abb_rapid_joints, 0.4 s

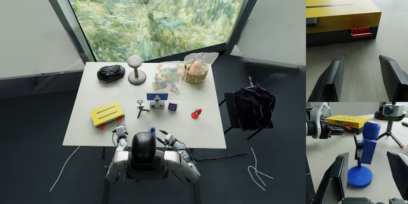R joints 20 -44 18 -18 30 -23 35, 196 -68 88, 56 83 -2, 83 -56 0, 46. L joints 18 23 -10 -30 -25 16 29, 277 206 37, 93 21 -29, 22 -98 0, 40. Camera -144 -41 1193, 47 1 -88, 1 -100 0
T_ROB_R: MoveAbsJ [20.3,-43.6,18.3,-18.3,30.4,-22.7,35.0], vmax, fine, tool0;
T_ROB_R: g_MoveTo 46.5;
T_ROB_L: MoveAbsJ [17.8,23.4,-10.0,-30.0,-25.2,15.7,29.0], vmax, fine, tool0;
T_ROB_L: g_MoveTo 40.2;

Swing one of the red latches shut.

T_ROB_R: g_MoveTo 47.3;
T_ROB_L: MoveAbsJ [17.8,23.2,-10.3,-30.0,-25.0,15.7,28.9], vmax, fine, tool0;
T_ROB_L: g_MoveTo 35.3;
